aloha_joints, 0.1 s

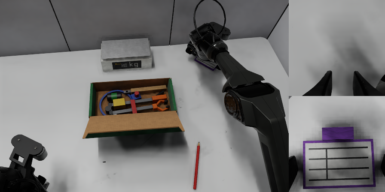R joints 7 151 -135 -26 62 63, 579 -308 18, 34 -36 -87, -72 -70 1, 100. L joints -13 67 -20 -5 35 16, 171 235 72, 19 -12 -97, -51 -86 1, 24. Camera 12 -8 677, 54 -6 -84, -10 -99 0
[-0.232, 1.167, -0.341, -0.085, 0.612, 0.276, 0.24, 0.124, 2.643, -2.352, -0.458, 1.076, 1.104, 0.99]

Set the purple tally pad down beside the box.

[-0.232, 1.167, -0.341, -0.085, 0.612, 0.276, 0.25, 0.119, 2.649, -2.361, -0.449, 1.065, 1.096, 1.00]
